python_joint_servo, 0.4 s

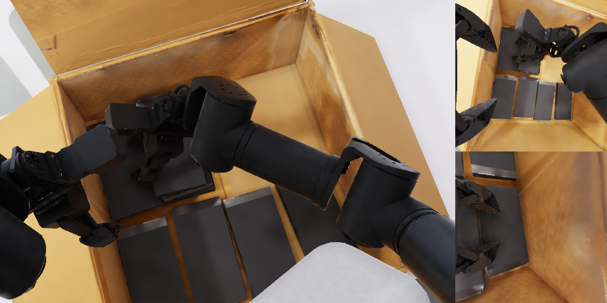R joints -46 -1 51 -57 8 39 50, 524 94 45, 12 53 -84, 97 -23 0, 60. L joints -78 58 -74 -128 30 68 -58, 400 140 271, 1 -34 -94, -100 -3 0, 92. Camera 148 47 1132, 28 -12 -95, -40 -92 0
right.servo_j([-0.806, -0.011, 0.896, -0.991, 0.133, 0.675, 0.874])
right.gripper.move(0.060)
left.servo_j([-1.366, 1.010, -1.294, -2.229, 0.528, 1.187, -1.019])
left.gripper.move(0.092)

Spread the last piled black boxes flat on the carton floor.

right.servo_j([-0.871, -0.067, 1.022, -0.959, 0.071, 0.650, 0.905])
left.gripper.move(0.091)
